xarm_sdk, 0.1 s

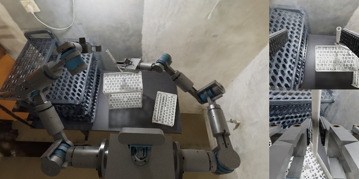R 616 169 465, 47 74 -48, 88 -43 20, 13. L 536 288 676, 70 7 -71, 10 -100 0, 92. Camera -105 6 1318, 52 3 -86, 3 -100 -2
right.set_servo_cartesian([616.2, 168.6, 465.4, 156.8, -58.9, 84.0])
right.set_gripper_position(117)
left.set_servo_cartesian([536.3, 288.1, 676.2, -179.8, -44.4, 5.4])
left.set_gripper_position(833)

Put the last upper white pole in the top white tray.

right.set_servo_cartesian([607.8, 49.3, 456.2, 153.7, -45.1, 83.1])
right.set_gripper_position(0)
left.set_servo_cartesian([536.4, 288.1, 676.3, -179.8, -44.4, 5.4])
left.set_gripper_position(850)
